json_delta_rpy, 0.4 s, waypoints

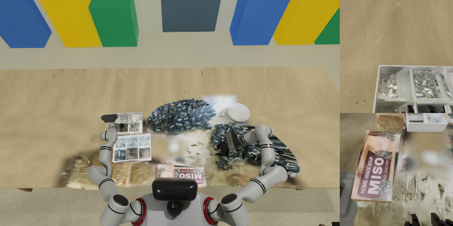R 347 -267 147, -1 57 -82, 100 9 5, 25. L 592 388 56, 63 8 -77, 8 -100 -4, 26. Camera -97 9 1317, 53 1 -85, 0 -100 -1

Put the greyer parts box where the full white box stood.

{"right": {"position": {"x": 0.0, "y": 0.0, "z": -0.1}, "rotation": {"roll": 0.0, "pitch": -0.1, "yaw": 0.0}, "grip": 0.41}, "left": {"position": {"x": 4.0, "y": 2.7, "z": -27.1}, "rotation": {"roll": 0.1, "pitch": 0.0, "yaw": 0.0}}}
